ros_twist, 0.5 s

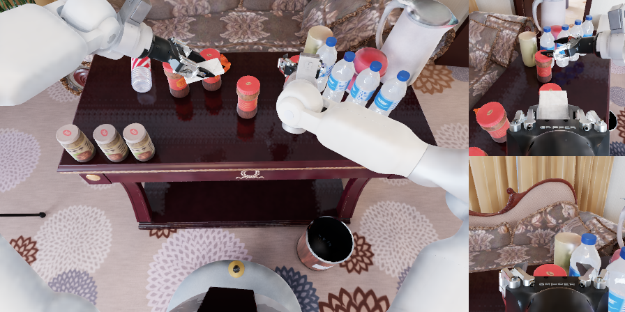R 757 -164 172, 93 -13 -34, -14 -99 1, 86. L 631 96 233, 31 -68 -66, -91 -41 0, 50. Camera 74 -1 764, 49 3 -87, 5 -100 0

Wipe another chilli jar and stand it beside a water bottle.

right_twist: {linear: {x: -0.030, y: 0.065, z: 0.004}, angular: {x: -0.01, y: -0.03, z: 0.25}}
right_gripper: {position: 0.089}
left_twist: {linear: {x: 0.000, y: 0.000, z: 0.000}, angular: {x: 0.00, y: 0.00, z: 0.00}}
left_gripper: {position: 0.007}
